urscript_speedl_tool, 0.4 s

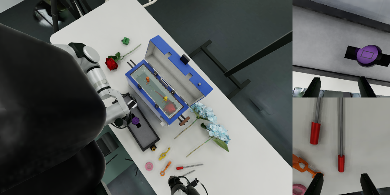R 154 840 -309, -3 100 -1, 39 0 -92, 61. L -133 821 60, 1 100 -2, 76 -2 -66, 61. Camera 894, 0 98 22, 100 0 0

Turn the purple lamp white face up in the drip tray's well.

speedl(in_tool([0.000, 0.000, 0.000, 0.00, 0.00, 0.00]), a=5) # right
rq_move(74) # right
speedl(in_tool([0.027, 0.114, 0.006, -0.01, 0.29, 0.52]), a=5) # left
rq_move(75) # left
